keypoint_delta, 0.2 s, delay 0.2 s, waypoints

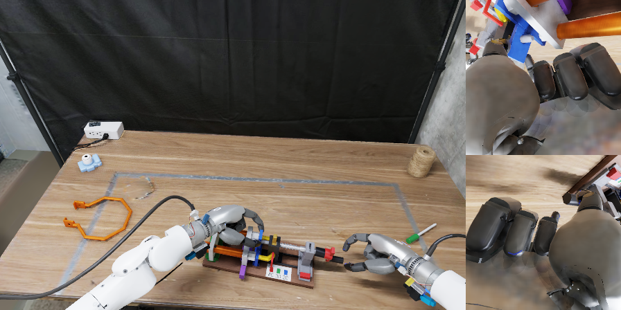R 319 766 455, -49 86 10, -21 -1 -98, 40, tips -75 -138 231, -72 -187 231, -31 -138 134, -12 -143 127, 7 -146 125. L 80 730 495, 68 71 -15, 21 0 98, 28, tips -52 153 219, -53 192 221, -18 147 127, 0 152 117, 17 159 112. Camera 836, 1 66 75, 100 -1 0

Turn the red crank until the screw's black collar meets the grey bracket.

R486508503501500506499501497t500500500i500501500 L500500501497501487502501511t500499500i500500500r500500500
